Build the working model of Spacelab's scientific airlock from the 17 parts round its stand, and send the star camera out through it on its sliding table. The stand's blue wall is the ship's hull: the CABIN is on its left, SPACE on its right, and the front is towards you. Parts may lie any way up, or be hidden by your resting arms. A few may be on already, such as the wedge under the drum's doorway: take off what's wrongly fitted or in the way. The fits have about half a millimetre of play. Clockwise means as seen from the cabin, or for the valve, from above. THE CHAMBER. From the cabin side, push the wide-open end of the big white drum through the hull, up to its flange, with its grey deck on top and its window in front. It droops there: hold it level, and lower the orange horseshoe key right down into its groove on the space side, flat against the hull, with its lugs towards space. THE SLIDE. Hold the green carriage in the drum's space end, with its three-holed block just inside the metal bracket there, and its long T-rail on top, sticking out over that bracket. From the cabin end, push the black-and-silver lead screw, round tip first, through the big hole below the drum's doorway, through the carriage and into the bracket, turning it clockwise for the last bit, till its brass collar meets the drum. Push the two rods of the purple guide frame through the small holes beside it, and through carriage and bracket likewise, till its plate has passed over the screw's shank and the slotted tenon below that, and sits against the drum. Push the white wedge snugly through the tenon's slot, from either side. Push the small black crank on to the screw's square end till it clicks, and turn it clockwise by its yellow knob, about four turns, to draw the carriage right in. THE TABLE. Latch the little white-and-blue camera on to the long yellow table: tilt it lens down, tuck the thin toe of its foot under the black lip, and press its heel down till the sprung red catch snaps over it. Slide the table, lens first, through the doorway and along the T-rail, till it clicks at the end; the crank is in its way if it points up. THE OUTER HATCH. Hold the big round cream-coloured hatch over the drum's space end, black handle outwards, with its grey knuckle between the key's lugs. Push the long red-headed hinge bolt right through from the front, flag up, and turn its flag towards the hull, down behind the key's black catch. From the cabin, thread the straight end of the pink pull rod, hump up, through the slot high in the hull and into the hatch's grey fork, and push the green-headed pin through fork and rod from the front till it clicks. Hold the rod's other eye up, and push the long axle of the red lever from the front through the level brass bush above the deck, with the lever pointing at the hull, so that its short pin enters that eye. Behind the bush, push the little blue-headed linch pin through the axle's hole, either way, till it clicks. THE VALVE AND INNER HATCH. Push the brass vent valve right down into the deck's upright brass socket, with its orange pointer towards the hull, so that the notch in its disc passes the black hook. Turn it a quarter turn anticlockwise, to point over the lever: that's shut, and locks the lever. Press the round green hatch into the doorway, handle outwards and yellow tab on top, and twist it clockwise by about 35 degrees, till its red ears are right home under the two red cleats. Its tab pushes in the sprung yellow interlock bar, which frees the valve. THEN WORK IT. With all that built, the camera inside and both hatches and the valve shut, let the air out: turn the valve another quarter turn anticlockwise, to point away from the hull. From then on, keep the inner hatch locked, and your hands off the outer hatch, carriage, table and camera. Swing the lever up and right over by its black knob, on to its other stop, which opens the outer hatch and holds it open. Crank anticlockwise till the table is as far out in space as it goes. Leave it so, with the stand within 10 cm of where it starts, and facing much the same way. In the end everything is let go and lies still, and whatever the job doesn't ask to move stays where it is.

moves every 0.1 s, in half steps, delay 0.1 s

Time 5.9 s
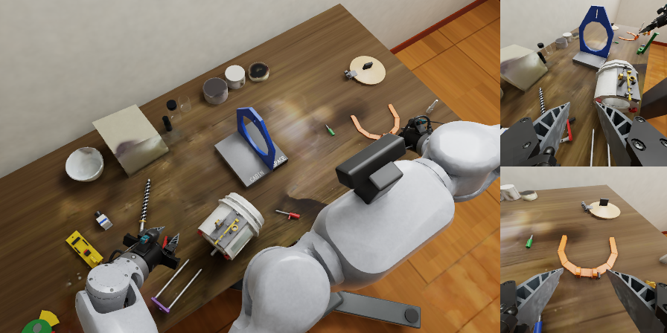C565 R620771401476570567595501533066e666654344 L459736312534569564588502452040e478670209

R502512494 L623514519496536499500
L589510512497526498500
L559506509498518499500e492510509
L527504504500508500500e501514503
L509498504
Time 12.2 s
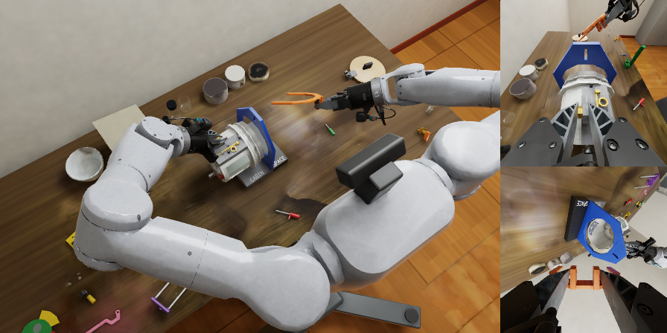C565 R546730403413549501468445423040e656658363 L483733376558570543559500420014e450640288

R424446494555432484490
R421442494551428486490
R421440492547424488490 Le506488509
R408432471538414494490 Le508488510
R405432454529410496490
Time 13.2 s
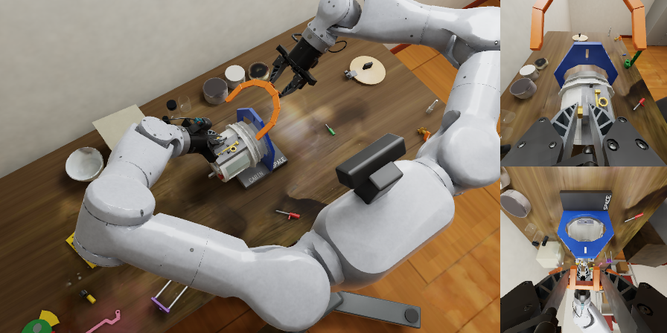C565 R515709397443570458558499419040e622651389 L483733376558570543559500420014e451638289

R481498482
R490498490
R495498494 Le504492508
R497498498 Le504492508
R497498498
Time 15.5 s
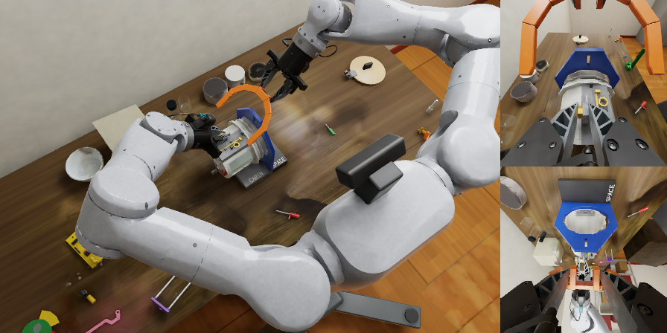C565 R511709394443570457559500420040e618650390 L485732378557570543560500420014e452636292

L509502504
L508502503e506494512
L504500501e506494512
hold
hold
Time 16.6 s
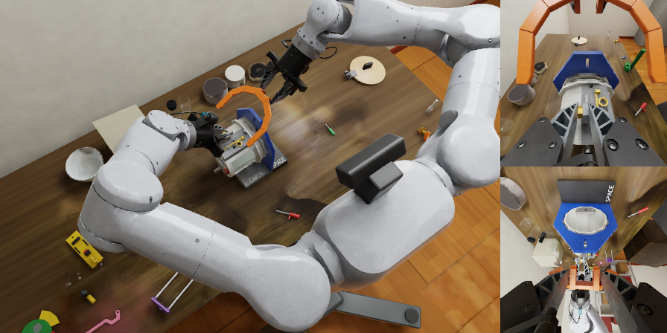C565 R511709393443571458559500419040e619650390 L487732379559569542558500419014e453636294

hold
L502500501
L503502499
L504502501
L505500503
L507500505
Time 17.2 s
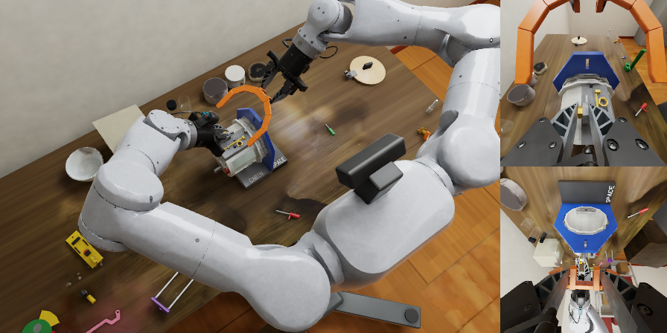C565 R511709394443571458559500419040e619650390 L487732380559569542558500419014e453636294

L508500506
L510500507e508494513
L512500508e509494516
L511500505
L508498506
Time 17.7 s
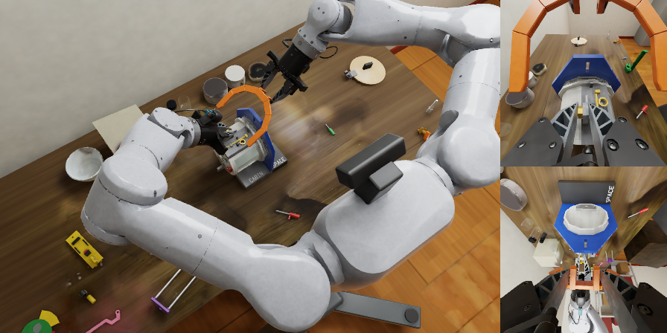C565 R511709394443571459559500419040e619650390 L490732381559569542558500419014e455635297

L508498506
L510500507
L513500506
L511500505
L508500506
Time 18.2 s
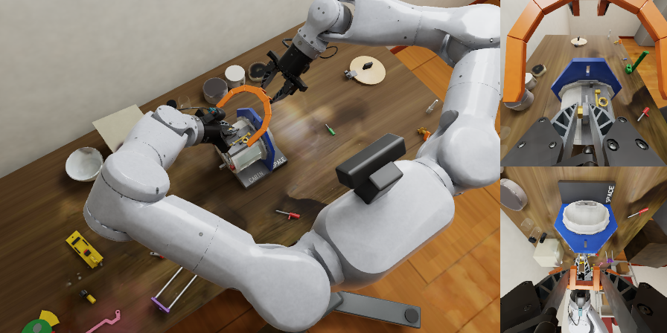C565 R511709394443571459559500419040e619650390 L492732383559569542558500419014e455635298

L505500503
L506500502
L504500501
L504500501
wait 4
R497504498 L503500499499500497490
R495508497 L503500499501502496490
R496508495501500498490
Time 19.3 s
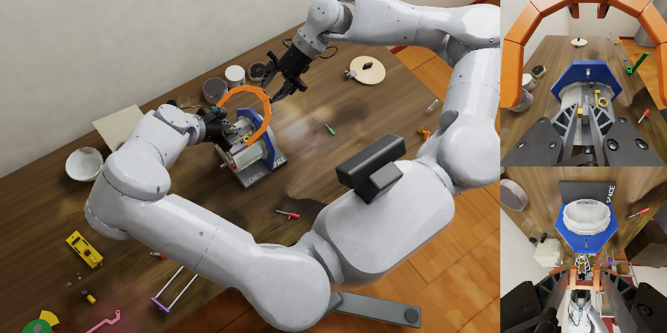C565 R511710394443571459558501419040e619650390 L492732383559568542558500418014e455635298

R499506494
R498504496
R499502497
hold
R501502498504500491490
R503502499511500481490
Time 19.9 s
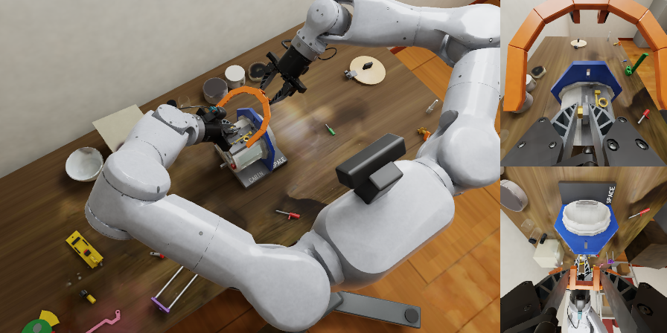C565 R511711394445574461558499418040e618650390 L492732383560568542558500418014e455635298

R499500497508498488490
R496502495
R501508498
R498506499
R498504499
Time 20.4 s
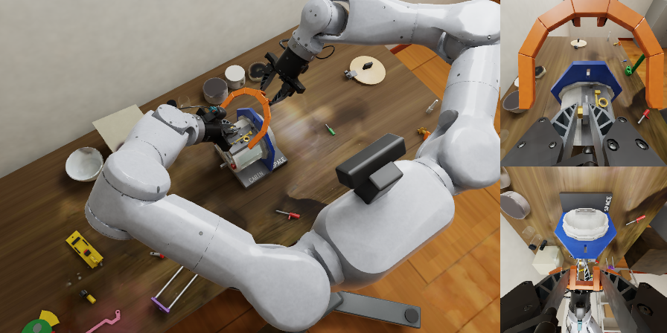C565 R511712394449578463558499419040e616648391 L492732383560568542558500418014e455635298

hold
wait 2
R501502498502500497490
R501504498503500495490
hold
hold
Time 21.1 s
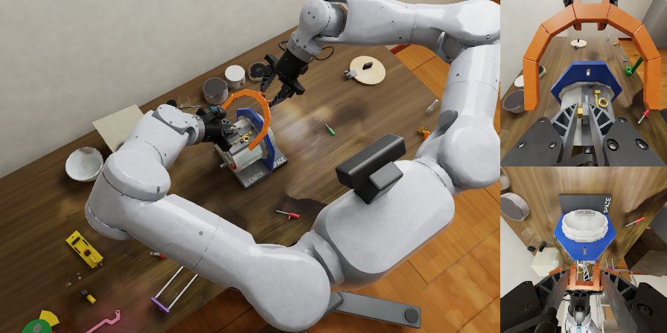C565 R511713393451579464558499419040e616648391 L492732383560568542558500418014e455636298

R499502502
R499504502
R500506500
R502508501
R502514501
R500520500
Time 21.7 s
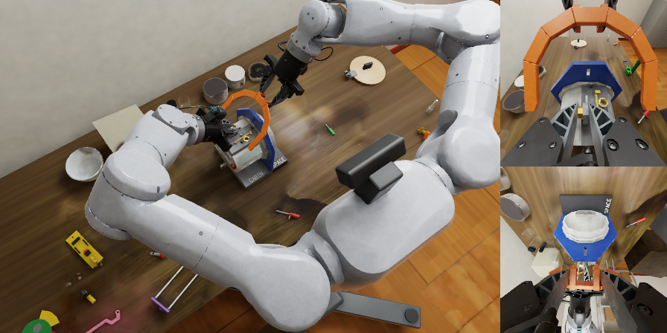C565 R511714393451579464558500419040e615648391 L492732383560568542558500418014e455636298

R501514498
R501514498
R500518500
R501522498
R501522498
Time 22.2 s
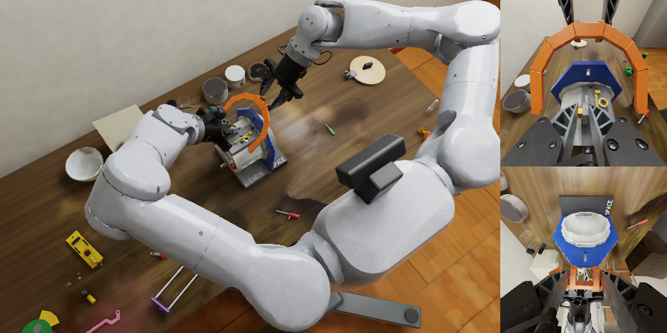C565 R511718393451579464558500419040e615649391 L492732383560568542558500418014e455636298

R503522499
R502522501
R500522500
R500522500
R501514498
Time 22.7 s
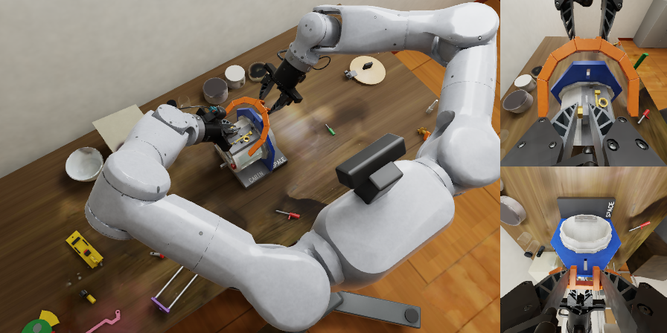C565 R511723393451579464558500419040e614651392 L492732383560568542558500418014e455636298

R501514498
R500518500
R501522498
R502524501
R503522499
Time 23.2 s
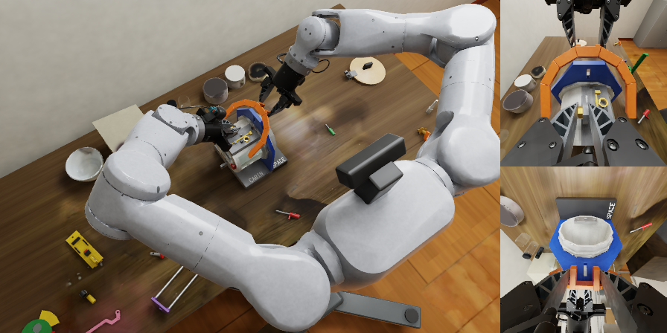C565 R511725393450579464559500419040e614651392 L492732383560568542558500418014e455636298

R500500500500500500490
R500500500
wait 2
R502498501510502490490
R502496501518504481490
R497498498512500489490
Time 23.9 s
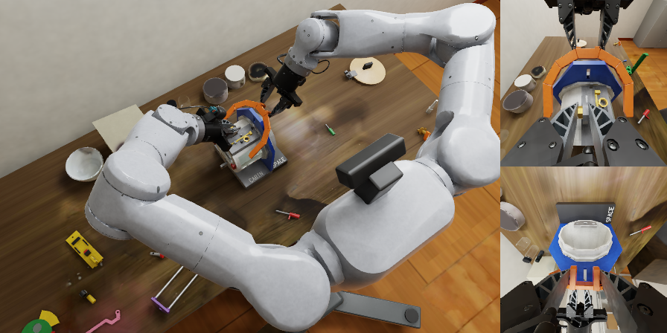C565 R512726394456584469557500418040e613651392 L492732383560568542558500418014e455636298

R495506497
R495514497
R495520497
R500500500
R500500500
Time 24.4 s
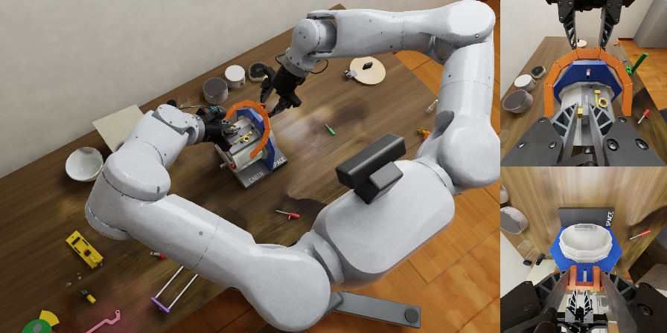C565 R512727394457585470558501418040e612649392 L492732383560568542558500418014e455636298

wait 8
R498502499
R498504499
R499502502499500502490
R502502501497498501490
R504502501497496501490
R500504500500500500490
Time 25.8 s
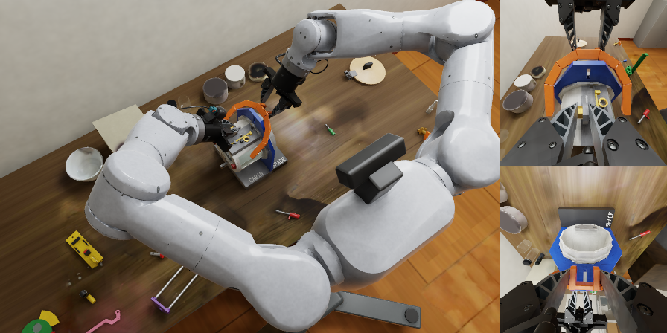C565 R512727394456584468559500419040e612649392 L492732383560568542558500418014e455636298

R494508498504506498490
R491510496504508498490
R495504497499500502490
R504498498493490503490
R510496500492486502490
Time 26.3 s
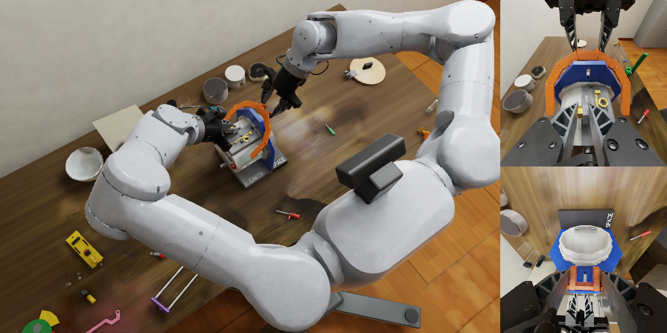C565 R512727394457584468559499419040e612649392 L492732383560568542558500418014e455636298

R506500502497496501490
R496506502504506498490
R492508497507508497490
R491508496506508499490
R493506495
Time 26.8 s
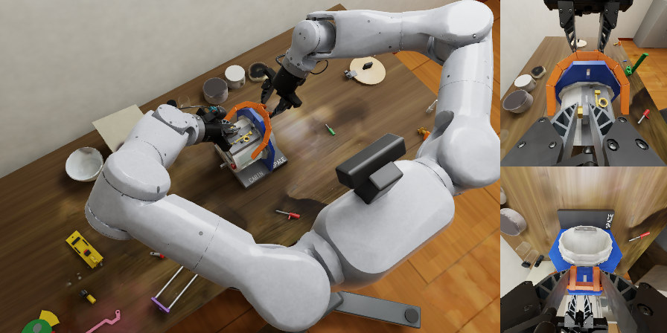C565 R513728394457585470557500418040e611649392 L492732383560568542558500418014e455636298

R492504497
R501500498
R507498500
R513496502
R500500500
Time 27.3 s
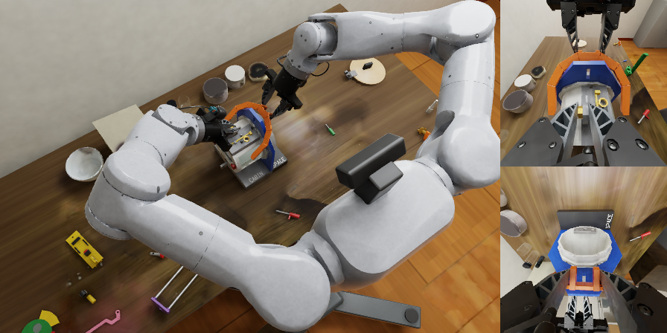C565 R513728394457585471557501418040e612649392 L492732383560568542558500418014e455636298

R500500500
hold
hold
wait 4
R496498499502498497490
R491498499503498495490
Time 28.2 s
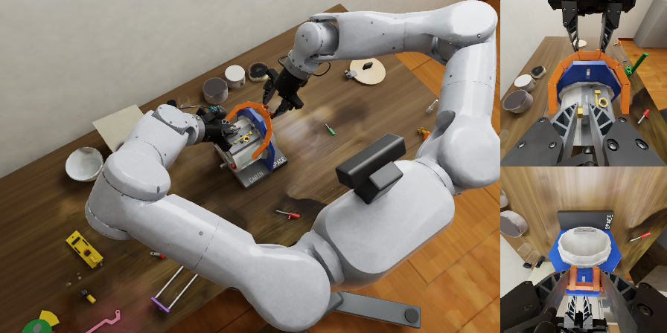C565 R514728394457586471557501418040e612649392 L492732383560568542558500418014e455636298

R487498498505496493490
R487498498505496493490
R489506498503496495490
R489514498
R500500500500500500490
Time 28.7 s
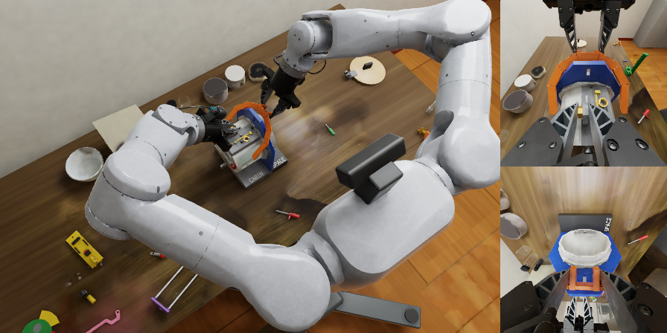C565 R513728395462588472558499419040e609647392 L492732383560568542558500418014e455636298

R500500500
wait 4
R500502500
hold
hold
hold
R500508500497496501490
R503508499496494499490
R504508501
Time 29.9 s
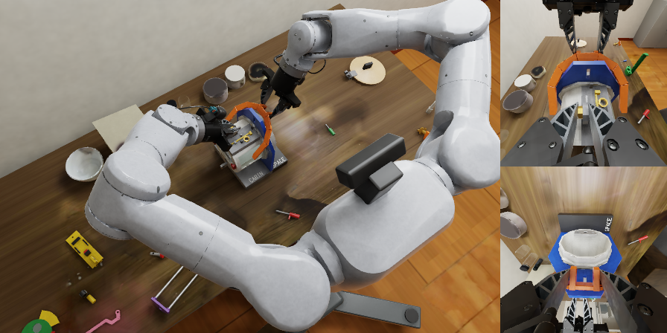C565 R513729395462588470559499420040e609647392 L492732383560568542558500418014e455636298

R503510499500500500490
R501512498503502499490
R504510498498502499490
R511508498491498499490
R517508500489496502490
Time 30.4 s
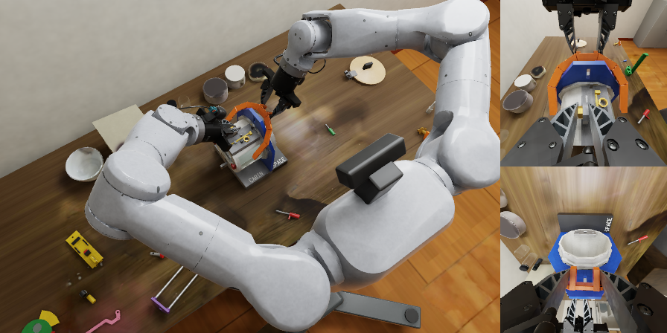C565 R513729395461587469560498420040e609648392 L492732383560568542558500418014e455636298

R513508499494500501490
R507512497499504502490
R502512497
R502510497500502500490
R504512498501502503490
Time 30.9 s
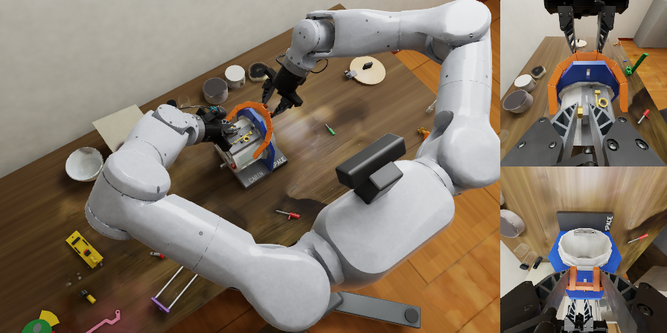C565 R513730395458585468559499419040e610649392 L492732383560568542558500418014e455636298

R507510497496498502490
R512510501492496502490
R510510500492498502490
R507508497
R507510497
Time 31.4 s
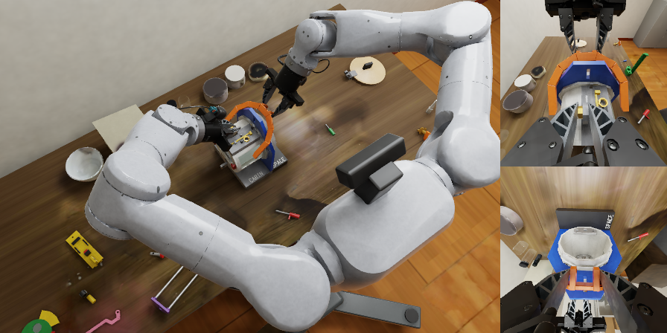C565 R514730396455582464560498420040e611650392 L492732383560568542558500418014e455636298

R504510498
R502510497
R500500500500500500490
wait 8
R500502500
hold
hold
hold
R500510500
R500510500498498499490
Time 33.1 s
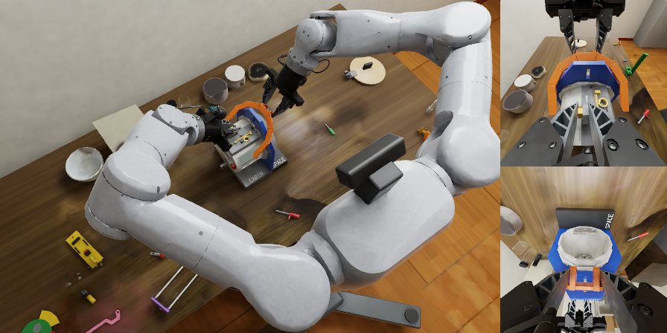C565 R513730396455582464560498420040e611651392 L492732383560568542558500418014e455636298

R506510499496494499490
R508508498493496503490
R508510498496500502490
R505510496499504502490
R501510496
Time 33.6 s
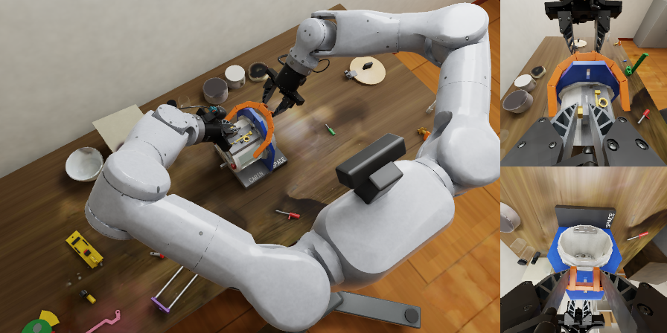C565 R513731396453579462561498421040e611652392 L492732383560568542558500418014e455636298

R502510497496500499490
R507508497492494502490
R508508498494494505490
R504508498499500504490
R501510496502504501490
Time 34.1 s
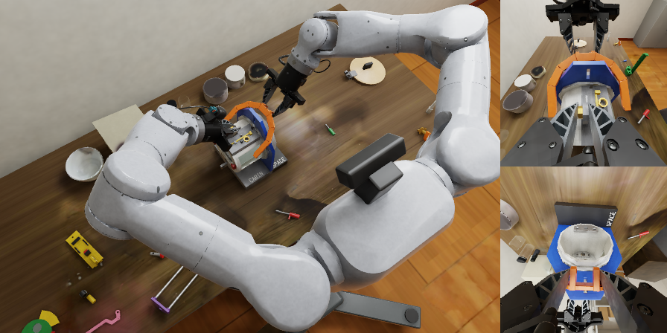C565 R514731396450577459563499422040e611653392 L492732383560568542558500418014e455636298

R501510498500502500490
R506508499494496501490
R512506501489492502490
R510506500492496502490
R505508496
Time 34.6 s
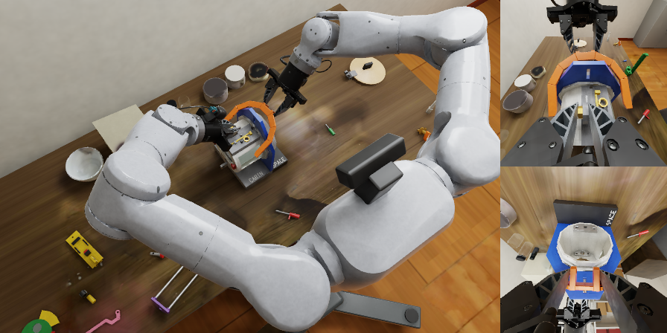C565 R514732397449574455564498423040e612654392 L492732383560568542558500418014e455636298

R501508496
R499508494
R498508496
R500500500500500500490
hold
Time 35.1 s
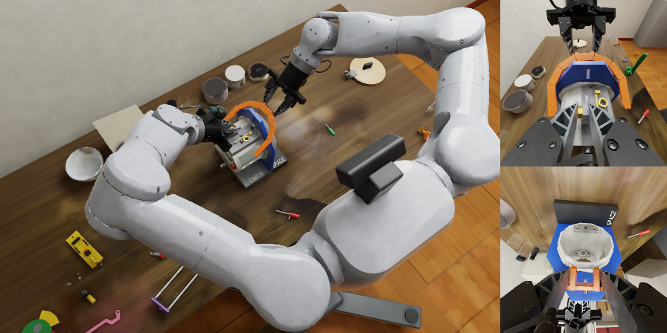C565 R514732397449574455564498423040e611654392 L492732383560568542558500418014e455636298

R502500501
hold
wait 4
R498498496507502493490
R494496491514504483490
R491494489518506481490
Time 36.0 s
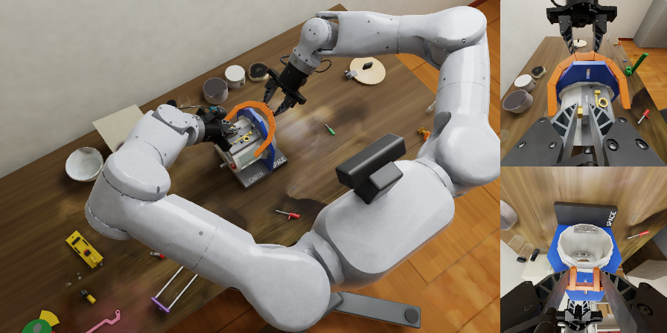C565 R514731397453578460562497422040e611653392 L492732383560568542558500418014e455636298

R487496487520504482490
R500500500500500500490
R500500500500500500490
R507504505502506494490
hold
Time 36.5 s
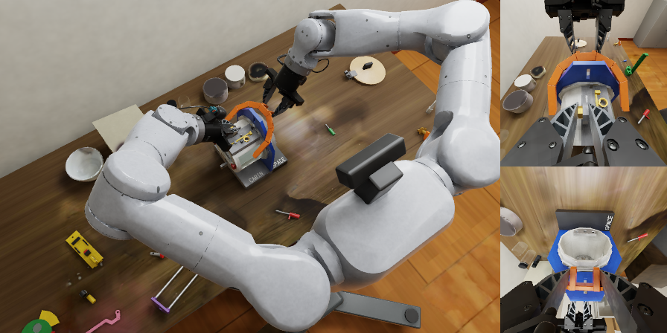C565 R514730396457584466560498420040e610649392 L492732383560568542558500418014e455636298

hold
hold
R500496500503500499490
R502494501
R506486502505500503490
R508480503507502505490
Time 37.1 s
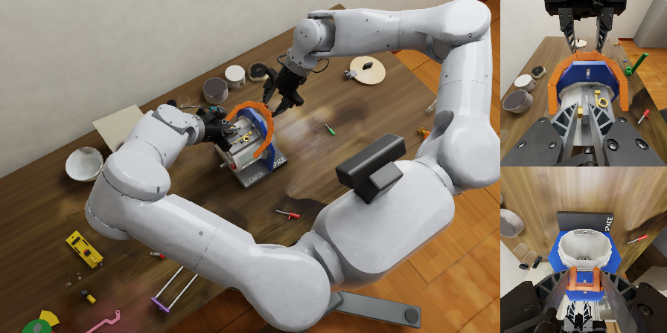C565 R514730396457584467560499420040e612648392 L492732383560568542558500418014e455636298

R516470511505502503490
R525462520504500501490
R537456530
R543454537504502498490
R543464539507502493490
